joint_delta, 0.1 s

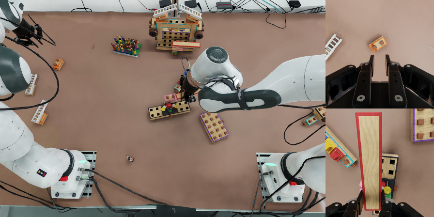R joints 34 11 20 -129 4 150 123, 327 -30 162, 3 21 -98, -95 -29 -9, 31. L joints -28 19 50 -114 -21 129 -8, 583 708 210, 8 0 -100, 64 -77 5, 23. Camera -49 58 1044, 33 1 -95, 1 -100 -1

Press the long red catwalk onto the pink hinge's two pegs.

R560596470605436494614469 L500500500500500500500501
